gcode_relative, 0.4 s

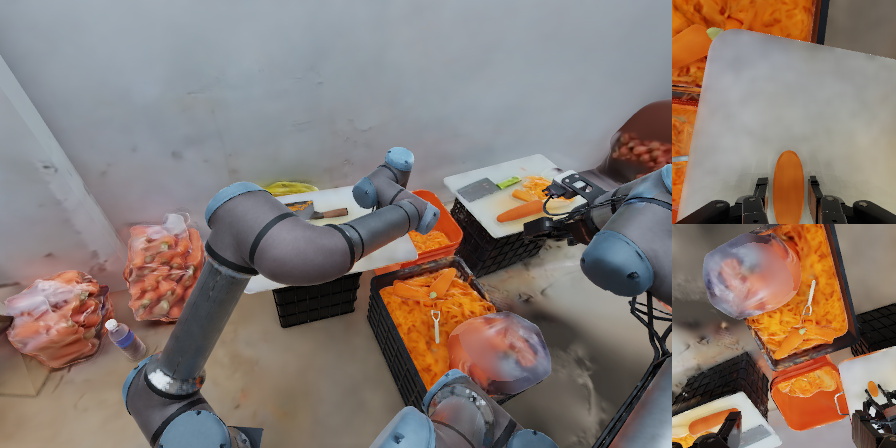R 374 -362 786, 47 3 -88, 1 100 4, 88. L 670 -74 457, 6 3 -100, -46 89 0, 35. Camera -112 73 1326, 67 1 -74, 5 -100 3

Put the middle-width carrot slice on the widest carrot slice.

T2 G91 G1 X0.1 Y0.0 Z-0.8 A0.0 B0.0 C0.0 S0.1
